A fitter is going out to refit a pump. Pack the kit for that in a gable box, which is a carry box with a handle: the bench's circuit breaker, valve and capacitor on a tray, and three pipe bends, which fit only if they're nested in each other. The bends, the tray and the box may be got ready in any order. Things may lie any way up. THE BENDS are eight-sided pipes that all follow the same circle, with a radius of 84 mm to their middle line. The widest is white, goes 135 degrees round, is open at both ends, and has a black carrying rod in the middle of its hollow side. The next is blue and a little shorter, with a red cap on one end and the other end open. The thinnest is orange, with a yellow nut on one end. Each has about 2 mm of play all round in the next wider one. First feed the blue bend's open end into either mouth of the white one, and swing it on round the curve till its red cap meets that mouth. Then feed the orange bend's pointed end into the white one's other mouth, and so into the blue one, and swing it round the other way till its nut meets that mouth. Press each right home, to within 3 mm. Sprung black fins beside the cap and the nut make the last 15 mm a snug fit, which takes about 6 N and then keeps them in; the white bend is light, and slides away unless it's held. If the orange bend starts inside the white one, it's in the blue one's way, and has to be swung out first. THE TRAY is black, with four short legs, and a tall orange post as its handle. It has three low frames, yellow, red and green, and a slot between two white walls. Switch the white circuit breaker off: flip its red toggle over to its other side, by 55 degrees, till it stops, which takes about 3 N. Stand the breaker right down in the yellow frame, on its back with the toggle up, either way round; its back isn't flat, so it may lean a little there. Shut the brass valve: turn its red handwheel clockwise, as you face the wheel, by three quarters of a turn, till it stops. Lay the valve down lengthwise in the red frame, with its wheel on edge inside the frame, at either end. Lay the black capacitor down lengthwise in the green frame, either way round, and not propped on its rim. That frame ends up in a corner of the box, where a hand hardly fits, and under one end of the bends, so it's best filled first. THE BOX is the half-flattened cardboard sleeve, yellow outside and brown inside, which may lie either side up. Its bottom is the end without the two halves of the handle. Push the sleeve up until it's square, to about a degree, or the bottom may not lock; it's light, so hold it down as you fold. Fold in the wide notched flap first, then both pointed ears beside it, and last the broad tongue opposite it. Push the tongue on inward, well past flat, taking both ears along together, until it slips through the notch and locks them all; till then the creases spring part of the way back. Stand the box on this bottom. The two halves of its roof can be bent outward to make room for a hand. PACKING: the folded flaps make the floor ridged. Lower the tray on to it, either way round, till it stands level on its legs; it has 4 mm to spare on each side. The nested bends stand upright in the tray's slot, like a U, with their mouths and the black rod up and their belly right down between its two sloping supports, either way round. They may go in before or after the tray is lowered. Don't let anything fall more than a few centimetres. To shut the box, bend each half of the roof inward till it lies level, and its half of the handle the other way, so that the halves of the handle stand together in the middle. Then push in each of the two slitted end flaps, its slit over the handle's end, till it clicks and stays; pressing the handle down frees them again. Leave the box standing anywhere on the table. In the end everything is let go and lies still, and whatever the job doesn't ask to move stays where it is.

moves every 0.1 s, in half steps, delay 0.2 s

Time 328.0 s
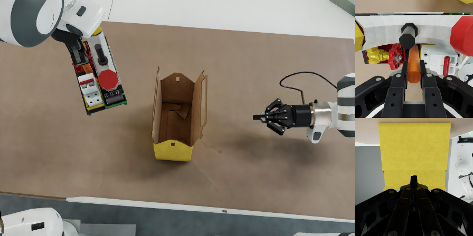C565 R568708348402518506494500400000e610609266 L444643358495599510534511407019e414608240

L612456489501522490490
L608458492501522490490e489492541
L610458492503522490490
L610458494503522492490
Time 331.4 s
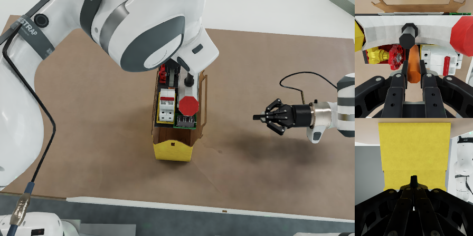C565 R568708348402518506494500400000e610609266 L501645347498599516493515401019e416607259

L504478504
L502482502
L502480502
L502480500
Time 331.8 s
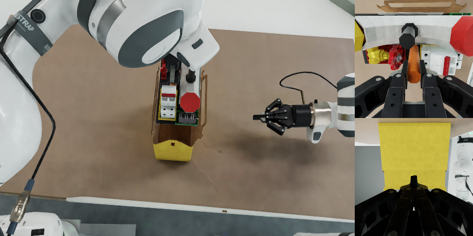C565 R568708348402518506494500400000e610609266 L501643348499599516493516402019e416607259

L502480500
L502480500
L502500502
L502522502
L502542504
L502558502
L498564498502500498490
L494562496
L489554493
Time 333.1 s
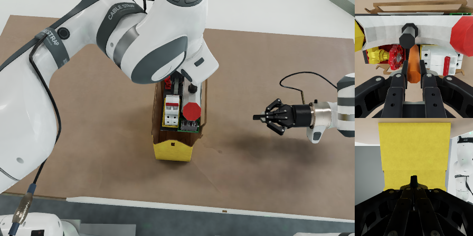C565 R568708348402518506494500400000e610609266 L504660350499599515492515401019e415607259

L475532490
L477518490
L479504490
L478492480
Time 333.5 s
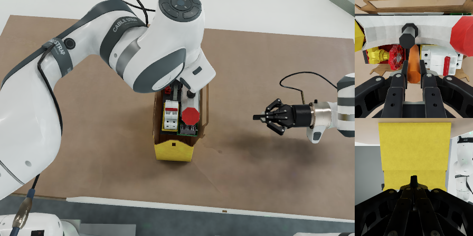C565 R568708348402518506494500400000e610609266 L503667350499599515493515401019e415607257

L479486467
L481482457
L482482451
L485482461
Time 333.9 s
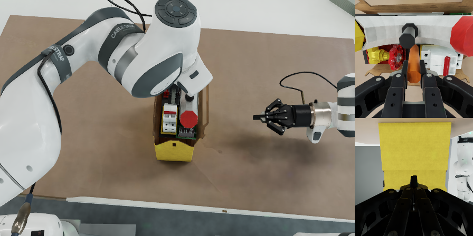C565 R568708348402518506494500400000e610609266 L502669349500599514493514401019e415607254

L484484475
L485492491496500500490
L486500505488500499490
L489508511480500500490
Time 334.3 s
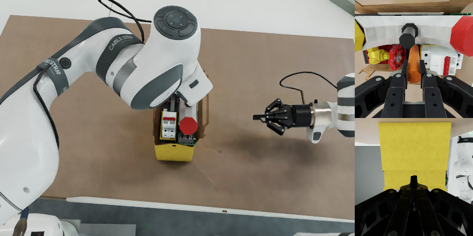C565 R568708348402518506494500400000e610609266 L502668344499599516493516401019e415607249

L495512516474502498490
L504512520470502498490
L510508521470502496490
L511502517476502498490
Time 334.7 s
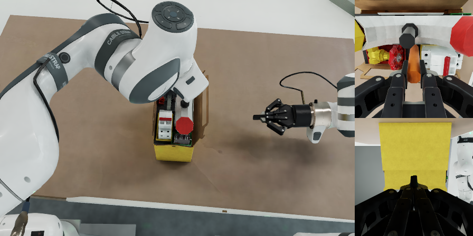C565 R568708348402518506494500400000e610609266 L499671345498600510494509401019e415607253

L509492517486504499490
L507484517494502500490
L505478514
L501476514
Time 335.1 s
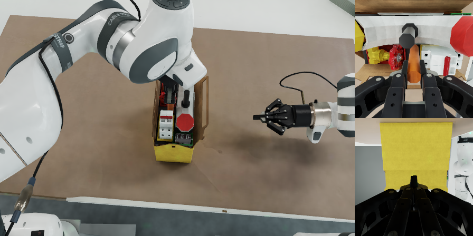C565 R568708348402518506494500400000e610609266 L499674348499600499494499400019e415607263

L499478514502500502490
L499480514
L501482510
L501484508
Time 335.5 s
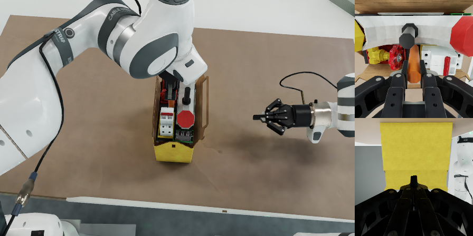C565 R568708348402518506494500400000e610609266 L500673350500600499493499400019e414607265

L502486506
L502486504
L502486504
L502486504
L500484504
L500484506
L500486504
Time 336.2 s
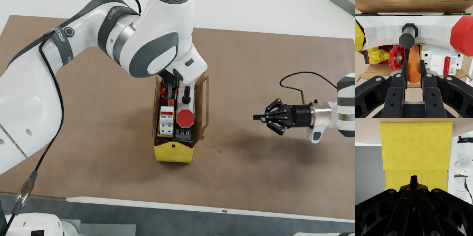C565 R568708348402518506494500400000e610609266 L500673350499600499493499400019e414607265

L500490502
L500492502
L500492500
L500492502
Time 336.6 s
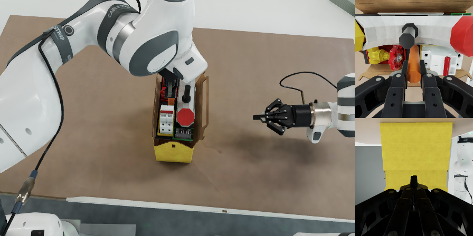C565 R568708348402518506494500400000e610609266 L500672351499600500493500400019e414607266

L500490502
L498492498
L498492494
L497494492
L495494488
L495494490
L495494490
L495494490
L495494490
L495494490
L495494492
L496494494
L498494496
L498492496
L498492496
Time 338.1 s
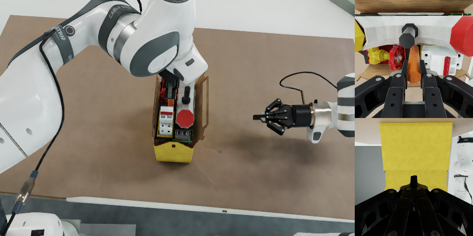C565 R568708348402518506494500400000e610609266 L500673350499600499493499400019e414607266

L498492496
L498498494
L497504492
L497516492
L497528492
L498536494
L500540496
L502540498
L502536498
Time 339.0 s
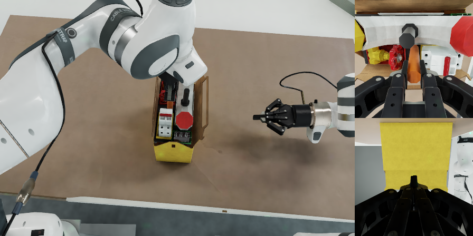C565 R568708348402518506494500400000e610609266 L499675350498600498493498400019e415607266

L502530498
L502522498
L502520498
L502520498
